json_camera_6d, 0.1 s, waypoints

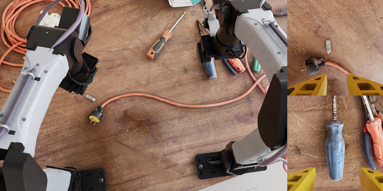R 205 -114 788, 0 23 97, 99 -15 4, 51. L -159 -37 721, -1 24 97, 46 -86 21, 22. Camera 814, 0 -22 -97
{"right": {"position": [0.205, -0.114, 0.788], "rotation": [-0.154, -0.961, 0.229, 0.988, -0.149, 0.037], "gripper": 0.051}, "left": {"position": [-0.159, -0.037, 0.721], "rotation": [-0.890, -0.444, 0.104, 0.456, -0.864, 0.214], "gripper": 0.022}}

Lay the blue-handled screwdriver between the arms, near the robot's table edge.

{"right": {"position": [0.205, -0.098, 0.811], "rotation": [-0.154, -0.960, 0.236, 0.988, -0.149, 0.038], "gripper": 0.050}, "left": {"position": [-0.159, -0.037, 0.722], "rotation": [-0.891, -0.442, 0.104, 0.454, -0.864, 0.218], "gripper": 0.023}}
